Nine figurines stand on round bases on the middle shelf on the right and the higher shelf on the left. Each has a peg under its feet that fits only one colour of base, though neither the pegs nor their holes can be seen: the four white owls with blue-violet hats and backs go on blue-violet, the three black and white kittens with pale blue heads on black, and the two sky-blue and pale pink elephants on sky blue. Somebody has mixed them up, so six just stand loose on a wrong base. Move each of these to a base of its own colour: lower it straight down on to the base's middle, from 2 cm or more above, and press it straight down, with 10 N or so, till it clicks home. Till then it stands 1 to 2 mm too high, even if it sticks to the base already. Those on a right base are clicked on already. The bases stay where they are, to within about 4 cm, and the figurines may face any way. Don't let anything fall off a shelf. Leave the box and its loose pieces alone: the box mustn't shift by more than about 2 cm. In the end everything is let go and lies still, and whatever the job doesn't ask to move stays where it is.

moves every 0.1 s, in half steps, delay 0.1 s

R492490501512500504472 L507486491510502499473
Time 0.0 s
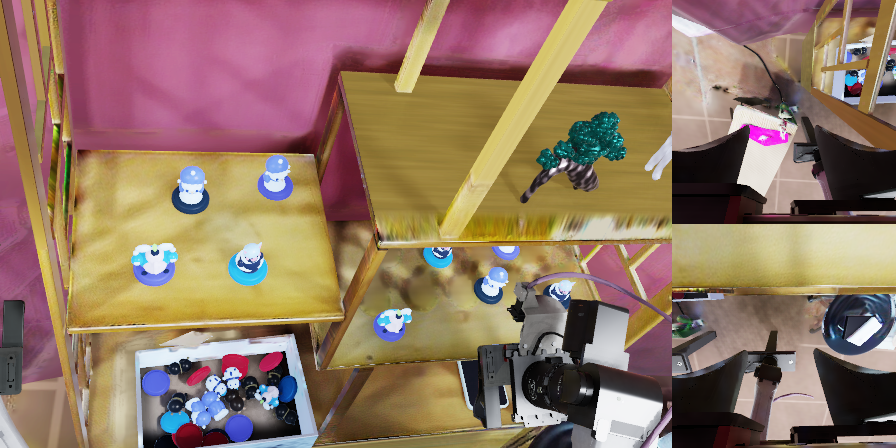C552 R603710343492588548598498518087 L436709336491587548599501516087

R486480502522500505472 L513474482518504500473
R469462508545500510485 L527448465540508503484
R452448510561498514500 L539420453559514510500
R438442508568496519500 L565402454569520514500
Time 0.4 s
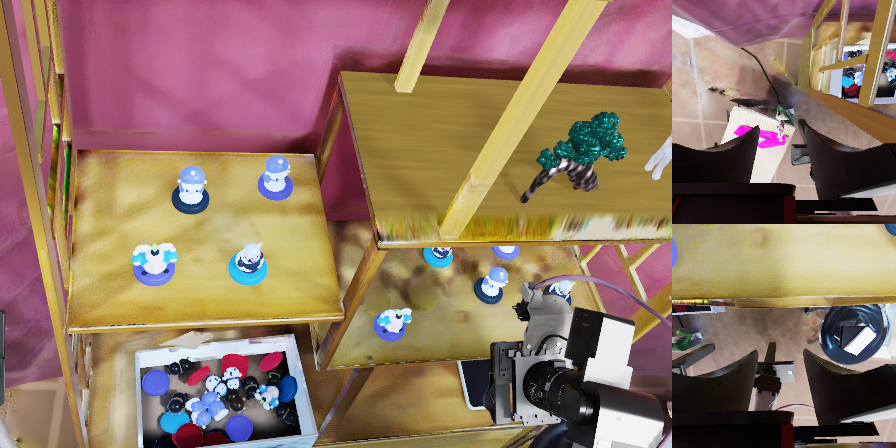C552 R601705346492574566598495517059 L437707330491581558598499518060

R435444505568496521500 L583400467569526514500
R441454506560498522500 L608402491563526509500
R453464506552502519500 L622402509558524506500
R473476504538508515500 L641382515556522506500
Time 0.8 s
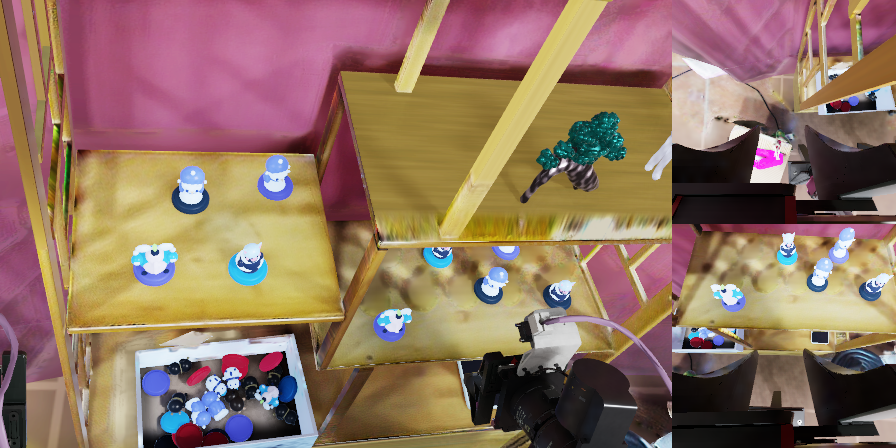C552 R589693347480538590597497523059 L449691325489557581599503511060

R489490505523510511500 L658364514552518505500
R501500508509512505500 L648376510545512498500
R505504509502510502500 L623394503538502491500
R505504507500506502500 L583424495527492483500
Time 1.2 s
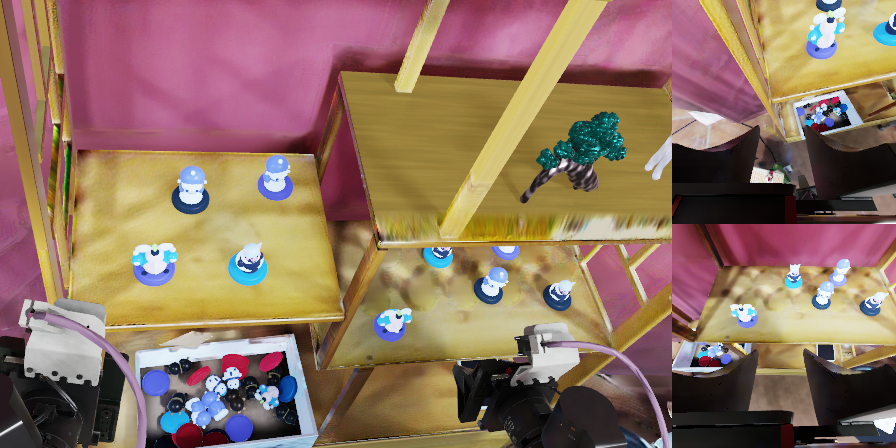C552 R587692348482529594598499520059 L477671328503533594599508494060

R503504505 L555436494522484485500
R501504504 L531448506516480486500
R499504504 L523448511516476488500
R499504504 L518442513517474490500
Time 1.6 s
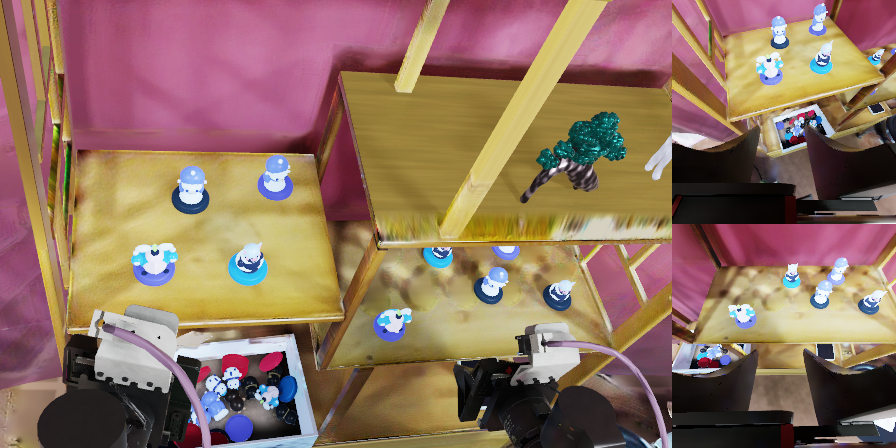C552 R587692348482529594598499519059 L491664329511525596599502488060

R499504504 L518442515517474490500
L516440516519472491500
L516436518521474491500
L504444513519474493500
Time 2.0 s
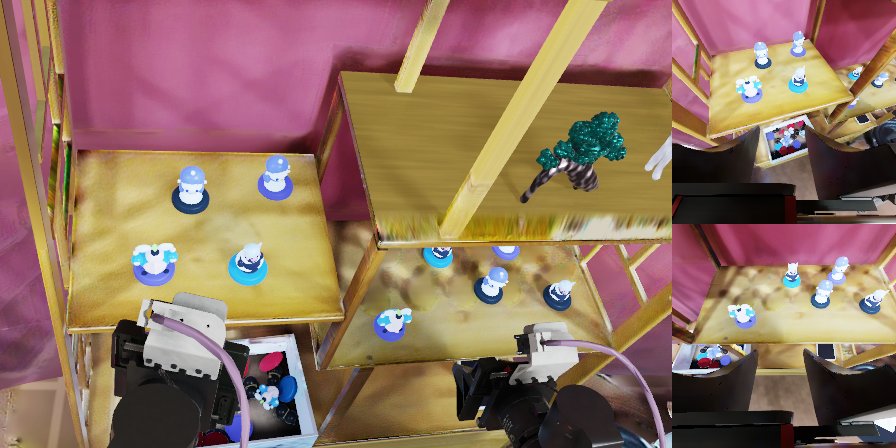C552 R587693348482529594598499519059 L501656332512518598599500488060

L493454507515476494500
L487484506506480499500
L488506511502484502500
L489508507500488502500
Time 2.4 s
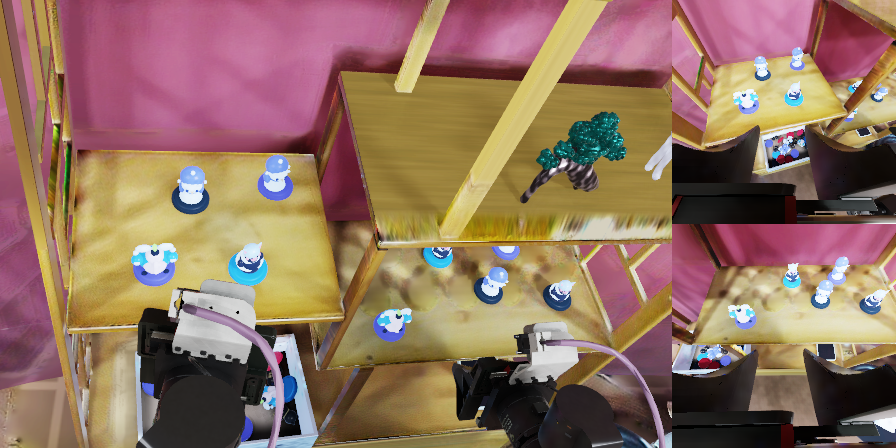C552 R587693349482529594598499519059 L503655335505515599600500495060

L494506503500492502500
L490496499
L491494495
L491494495
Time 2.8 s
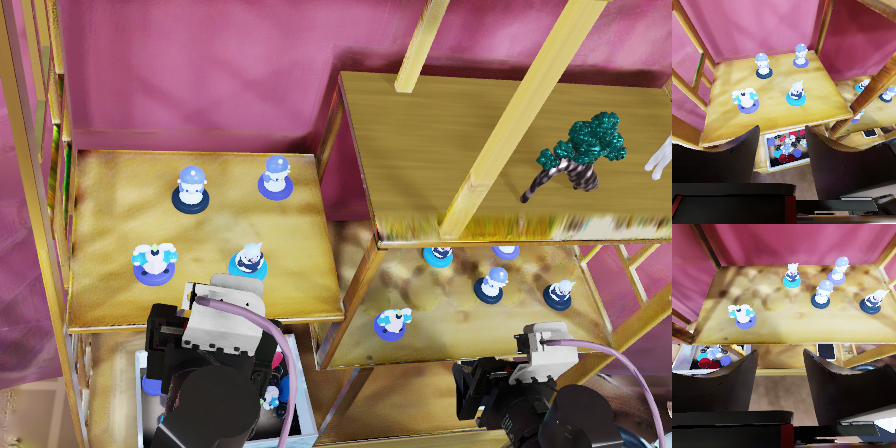C552 R587693349482529594598499519059 L503656337503517598600502497060

L491492495
L493492495
L495494495
L496494497
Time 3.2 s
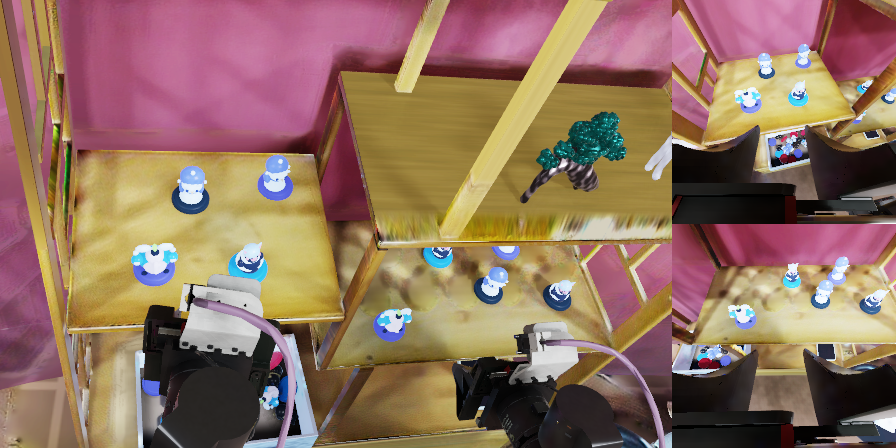C552 R587693349482529594598499519059 L502656336501516599600502499060

hold
hold
hold
hold
R500498512502506500500 L487500504502500500512
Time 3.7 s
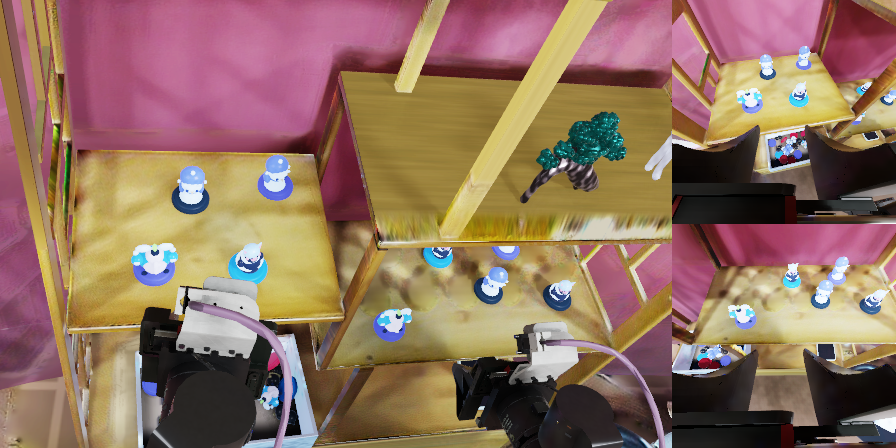C552 R587693349482529594598499519059 L502655336501516599600501499060

R498498526500510500500 L475500507504498499512
R496480556504522503500 L457512518506496501507
R494462584508532503500 L449520531506498503500
R494464618505544505500 L452528540503502506500
